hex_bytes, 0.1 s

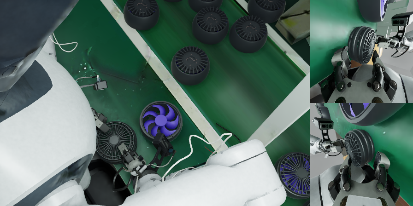R -84 986 262, -38 61 69, 48 77 -42, 70. L -164 985 348, 73 49 -47, 32 -86 -40, 64. Camera 1025, 0 92 40, 100 0 0

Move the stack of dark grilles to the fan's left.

7FB7F08158008008006B77FB80B817800800800767
